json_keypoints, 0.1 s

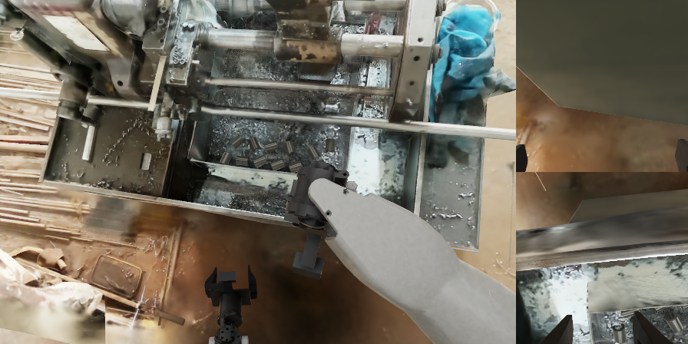R 704 21 198, -1 0 -100, 29 96 0, 36. L 603 295 -204, 78 11 -62, 1 -99 -16, 89. Base. Camera 632 -1 882, 22 19 -96, -4 -98 -20
{"right": {"points": [704.9, 20.1, 317.6, 695.8, -6.0, 197.5, 712.0, 47.4, 197.6]}, "left": {"points": [508.8, 282.6, -130.3, 602.9, 241.5, -212.9, 602.1, 349.4, -195.3]}, "base": [0.0, 0.0, 0.000]}

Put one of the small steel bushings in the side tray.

{"right": {"points": [704.7, 20.4, 317.6, 695.7, -5.8, 197.6, 711.8, 47.5, 197.7]}, "left": {"points": [508.6, 282.7, -130.4, 602.7, 241.6, -213.1, 601.9, 349.3, -195.5]}, "base": [9.6, -0.1, 0.006]}
